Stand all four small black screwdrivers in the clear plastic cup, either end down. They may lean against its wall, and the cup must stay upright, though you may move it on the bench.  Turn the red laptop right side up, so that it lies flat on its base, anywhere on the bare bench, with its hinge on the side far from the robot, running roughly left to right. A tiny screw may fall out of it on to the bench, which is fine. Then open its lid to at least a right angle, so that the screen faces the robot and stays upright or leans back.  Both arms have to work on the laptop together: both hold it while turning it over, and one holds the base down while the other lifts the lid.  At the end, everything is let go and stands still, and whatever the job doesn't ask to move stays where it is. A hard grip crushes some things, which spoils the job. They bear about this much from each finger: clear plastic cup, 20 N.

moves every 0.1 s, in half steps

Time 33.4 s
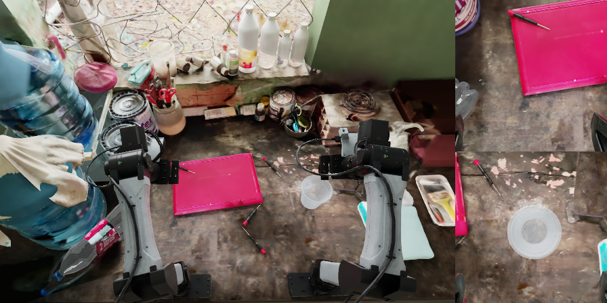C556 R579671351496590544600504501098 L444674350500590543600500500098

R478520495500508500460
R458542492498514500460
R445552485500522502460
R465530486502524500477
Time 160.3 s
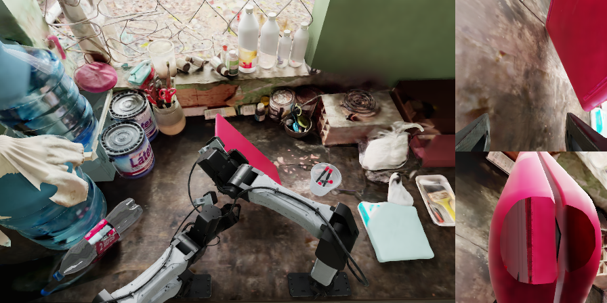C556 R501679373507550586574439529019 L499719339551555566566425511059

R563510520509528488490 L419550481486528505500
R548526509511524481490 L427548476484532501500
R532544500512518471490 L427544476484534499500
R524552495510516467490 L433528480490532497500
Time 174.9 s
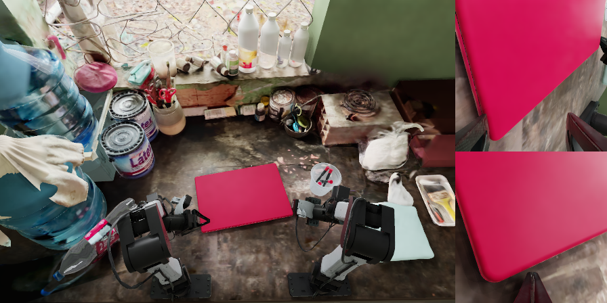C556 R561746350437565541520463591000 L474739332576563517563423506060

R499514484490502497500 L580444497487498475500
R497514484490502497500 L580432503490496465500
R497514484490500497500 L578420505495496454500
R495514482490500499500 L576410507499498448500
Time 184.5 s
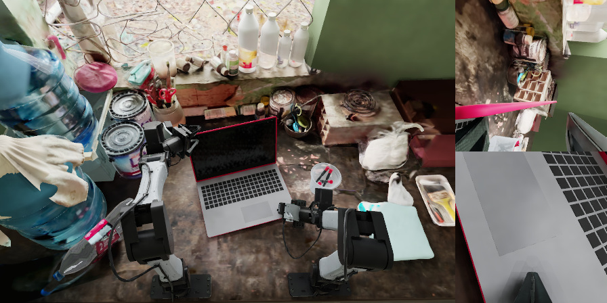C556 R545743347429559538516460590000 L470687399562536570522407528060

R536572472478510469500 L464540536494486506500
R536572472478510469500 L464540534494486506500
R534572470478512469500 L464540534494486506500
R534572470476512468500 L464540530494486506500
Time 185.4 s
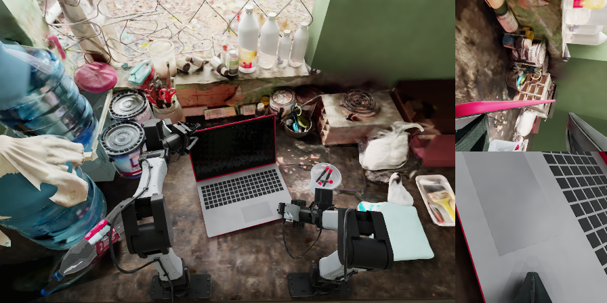C556 R545743347429559538516460590000 L469688403562535570522406527060

R536572470476512468500 L471536514492486506500
R534572470478512469500 L473532510492486506500
R536572470478510469500 L482526507494490504500
R536572472478510469500 L490518503496494504500
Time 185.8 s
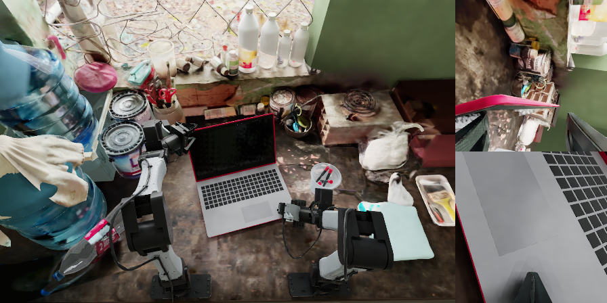C556 R545743347429559538516460590000 L466691405557538573523407530060

R536572472478510469500 L496512500
R536572470476512468500 L500510498
R536572470476512468500 L502508496
R536572470476512468500 L504506494
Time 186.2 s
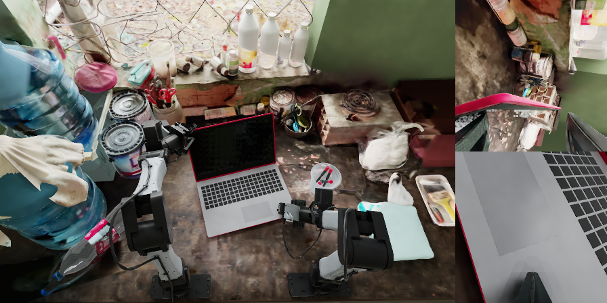C556 R545743347429559538516460590000 L465691405556539573523408531060

R536572470478512469500 L504506494
R536572472478510469500 L504506496
R536572472478510469500 L504504496
R536572470478512469500 L504504496
R536572470476512468500 L504504496
R534572470476512468500 L504504496
R536572472478512469500 L504504496
R536572472478512469500 L504502496
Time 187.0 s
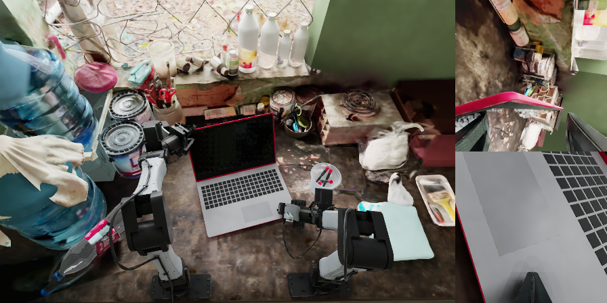C556 R545743347429559538516460590000 L465692405556539573523408532060

R534572470476510468500
R536572470476512468500 L502498498
R536572472478512469500 L502496498
R536572472478512469500 L502496500
R534560474478510471500 L498488470
R531548478478510473500 L493482442
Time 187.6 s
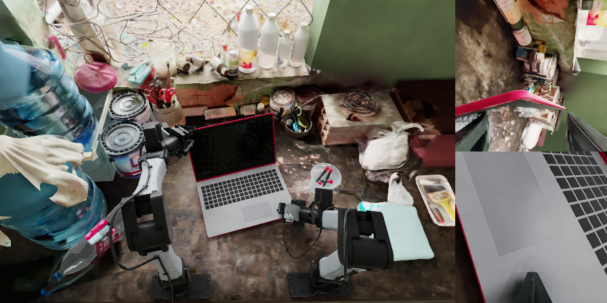C556 R545743347429559538515460591000 L464695403555542572523409535060

R531536484480508473500 L493468417
R529526486483508475500 L489436415512504501500
R527518488485506477500 L483428415516506501500
R524506493491506481500 L479438417514506501500
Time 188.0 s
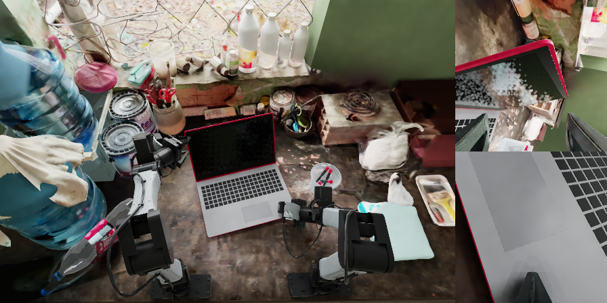C556 R546743345431564534515466593000 L460692390554543572521410537060

R520494503495504486500 L479450415512506501500
R515484511501502490500 L481450415514508501500
R513472519504500492500 L481448415514508503500
R511472523508500494500 L493454444516510503500
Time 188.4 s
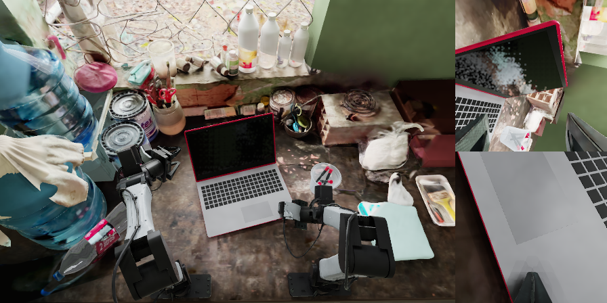C556 R547743343434569530515473595000 L454689376553543573520410538060

R527450520510500495523 L506460472516510503500
R543426515512502497523 L515472487512510503500
R547416523520502497516 L513476491510508501500
R550408529526500498525 L510476493510506501500
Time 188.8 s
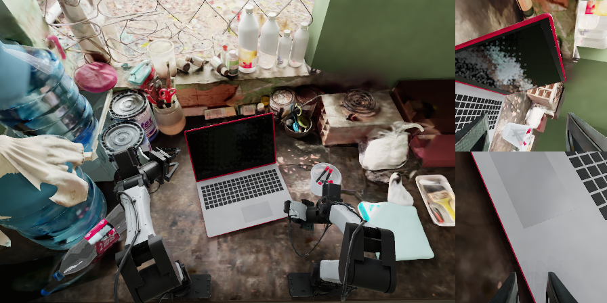C556 R552737340436571528518479596029 L454687375555541572522409535060

R549410519522498501524 L510476493508504500500
R547412521522496501511 L508478492508504500500
R530428528528494500500 L506484496506502500500
R526436528528494500524 L502492498
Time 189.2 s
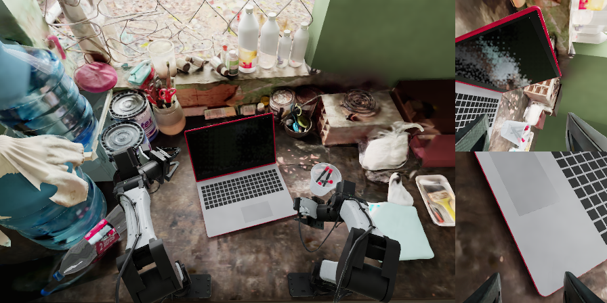C556 R558729339435571528518479596052 L455685374556539573523408532060

R525438520522496501524
R527438522522498501512
R525442526522498499500
R521446523522498499500
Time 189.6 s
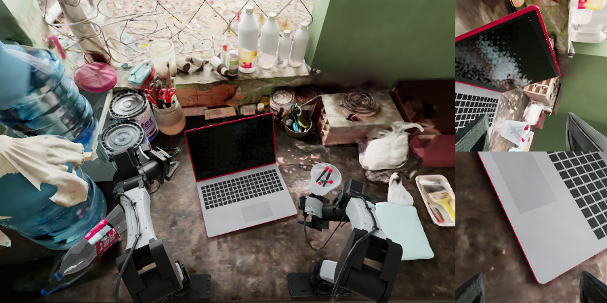C556 R561725338435571528519480596069 L455685374557539573523408531060

R519448523520498499500
R519450521520498499500
R519452523520500499500
R519454521520500499500
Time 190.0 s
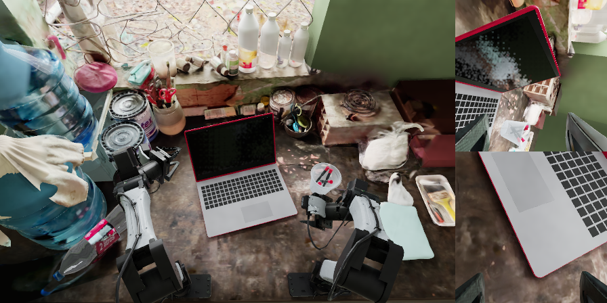C556 R563722337435570528518479596069 L455685374557539573523408531060

R517456521518500499500
R513460523520500499500
R511464525520500499500
R509466523518500501500
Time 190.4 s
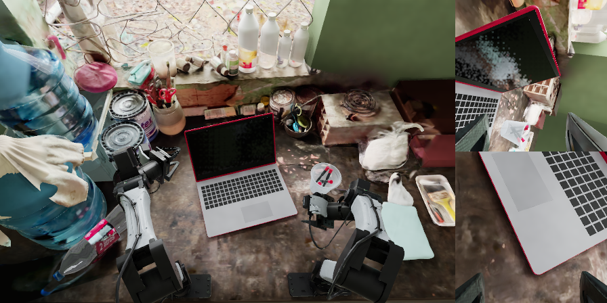C556 R564721337435570528518479596069 L455685374557539573523408531060

R509466523518500501500
R509466523518500501500
R505472518514500501500
R501482510508500500500
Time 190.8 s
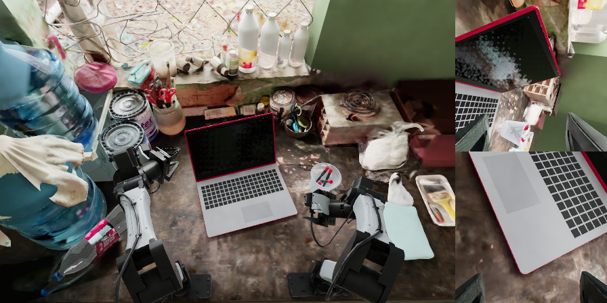C556 R564718340435568532518472594069 L455685374557539573523408531060

R502492504
hold
hold
hold
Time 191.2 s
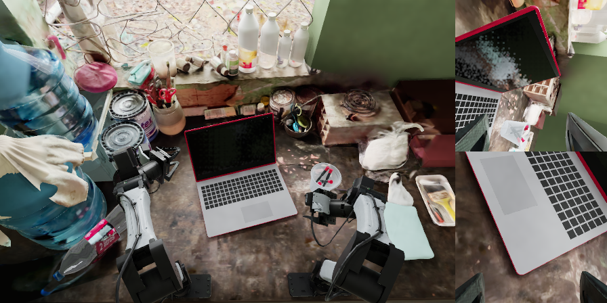C556 R565717340434568533518471594069 L455685374557539573523408531060

hold
hold
hold
hold
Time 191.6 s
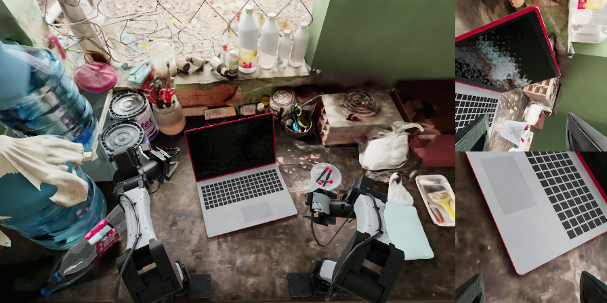C556 R565717340434568533518471594069 L455685374557539573522408531060

hold
hold
hold
hold
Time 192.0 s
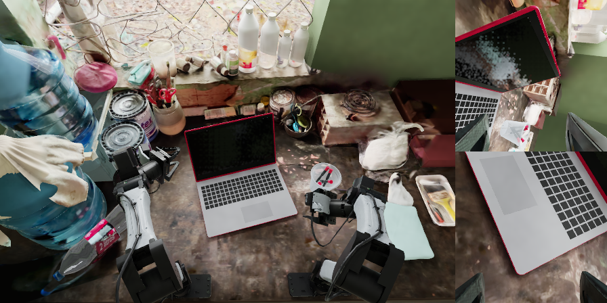C556 R565717340434568533518471594069 L455685374556539573522408531060

hold
hold
hold
hold
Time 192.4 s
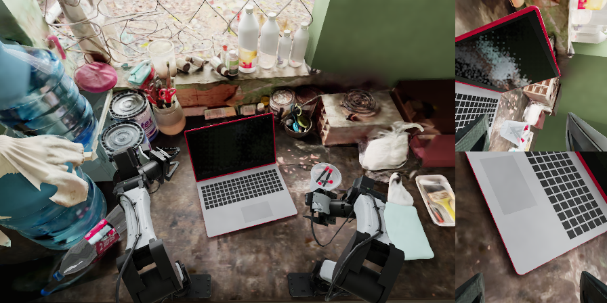C556 R565717340434568533518471594069 L455685374556539573522408531060

done
